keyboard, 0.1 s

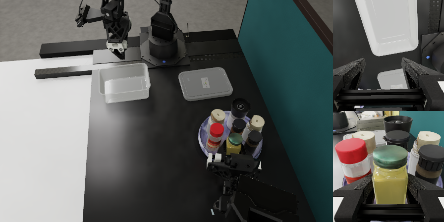R 208 734 406, 15 12 98, 99 0 -15, 40. L -147 594 687, 0 100 1, 4 0 100, 58. Camera 815, 0 81 59, 100 0 0

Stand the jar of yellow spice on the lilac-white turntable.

R> a1 x40
